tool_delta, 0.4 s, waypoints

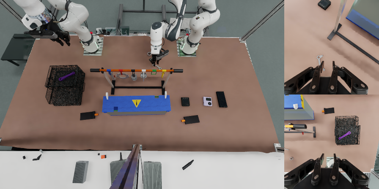R -501 612 551, 0 100 0, -100 0 2, 40. L 133 928 605, 9 97 -24, -82 -6 -56, 36. Camera 1050, 0 95 31, 100 0 0

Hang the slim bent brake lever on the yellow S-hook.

R500500500500500500501 L462444540511473476501
